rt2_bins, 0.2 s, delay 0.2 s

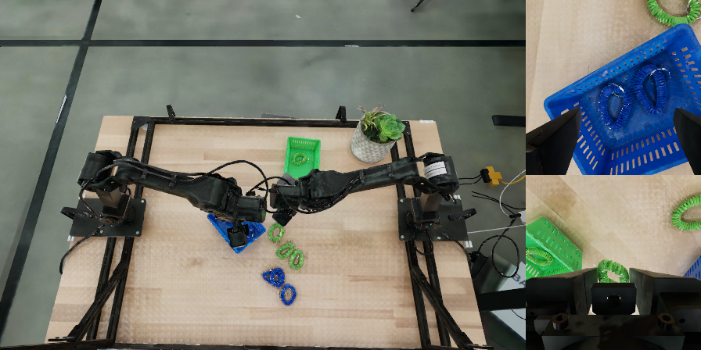R 50 -63 98, 37 24 -90, -75 65 -14, 31. L -17 90 110, 17 -18 -97, -97 -20 -13, 61. Camera -308 18 1030, 42 1 -91, 2 -100 0

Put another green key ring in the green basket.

0 144 121 127 119 136 151 255 128 128 128 128 128 128 58
